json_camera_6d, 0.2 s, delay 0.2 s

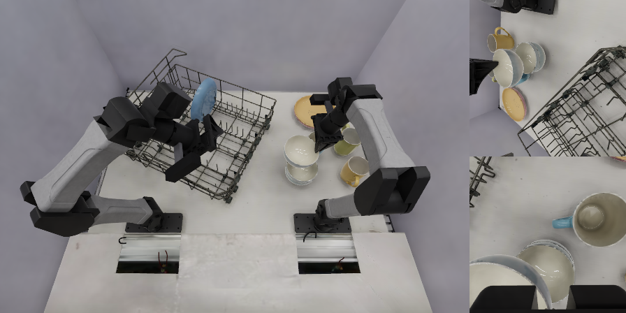R 283 -21 771, -16 35 92, 98 -5 20, 3. L -68 -54 630, 64 28 71, -74 46 49, 74. Camera 855, 0 -49 -87
{"right": {"position": [0.283, -0.021, 0.771], "rotation": [-0.119, -0.934, 0.338, 0.979, -0.054, 0.196], "gripper": 0.003}, "left": {"position": [-0.068, -0.054, 0.630], "rotation": [0.192, 0.844, -0.501, -0.742, 0.459, 0.488], "gripper": 0.074}}

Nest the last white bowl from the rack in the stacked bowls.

{"right": {"position": [0.309, -0.008, 0.777], "rotation": [-0.121, -0.927, 0.355, 0.988, -0.079, 0.132], "gripper": 0.000}, "left": {"position": [-0.070, -0.051, 0.634], "rotation": [0.201, 0.838, -0.507, -0.754, 0.463, 0.466], "gripper": 0.074}}
